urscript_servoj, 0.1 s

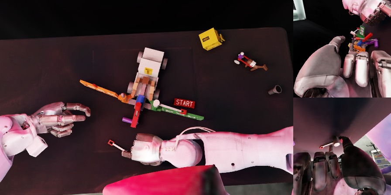R joints 66 -38 -18 111 -133 0 -10, 229 63 33, -1 28 -96, -58 -78 -22, 36, tips -54 -66 200, -49 -111 200, -28 -75 101, -8 -76 93, 11 -84 84. L joints 59 -72 6 90 -7 37 -9, 361 196 183, -25 -96 15, 37 -24 -90, 27, tips -48 77 195, -47 114 194, -28 79 97, -7 80 91, 12 87 82. Camera 240 24 946, 20 -2 -98, -11 -99 0
servoj([1.1459, -0.6596, -0.3119, 1.9288, -2.3158, 0.0050, -0.1810]) # right
rq_move(158) # right
set_thumb([-0.054, -0.066, 0.200]) # right
set_index([-0.049, -0.111, 0.200]) # right
set_middle([-0.028, -0.075, 0.101]) # right
set_ring([-0.008, -0.076, 0.093]) # right
set_little([0.011, -0.084, 0.084]) # right
servoj([1.0250, -1.2515, 0.1094, 1.5668, -0.1191, 0.6444, -0.1500]) # left
rq_move(184) # left
set_thumb([-0.048, 0.077, 0.195]) # left
set_index([-0.047, 0.114, 0.194]) # left
set_middle([-0.028, 0.079, 0.097]) # left
set_ring([-0.007, 0.080, 0.091]) # left
set_little([0.012, 0.087, 0.082]) # left

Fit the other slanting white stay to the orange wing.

servoj([1.1694, -0.6425, -0.3496, 1.9230, -2.3008, -0.0133, -0.2044]) # right
rq_move(151) # right
rq_move(186) # left
set_middle([-0.028, 0.079, 0.096]) # left
